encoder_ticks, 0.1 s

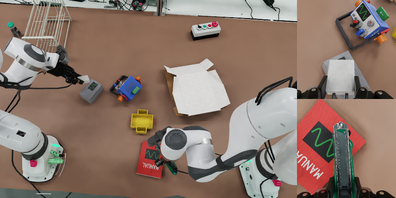R joints 49 8 40 -147 -10 152 61, -12 -82 74, 0 0 -100, 60 -80 0, 35. L joints -18 -14 12 -163 -60 140 100, 350 394 131, 6 -60 -80, -83 -48 29, 45. Camera -200 1 1110, 43 3 -90, 8 -100 1
2601,2135,2502,372,1935,3782,2739,35,1839,1894,2185,195,1367,3638,3191,45

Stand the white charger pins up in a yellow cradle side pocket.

2602,2105,2506,339,1973,3795,2786,0,1835,1850,2133,190,1442,3624,3005,5
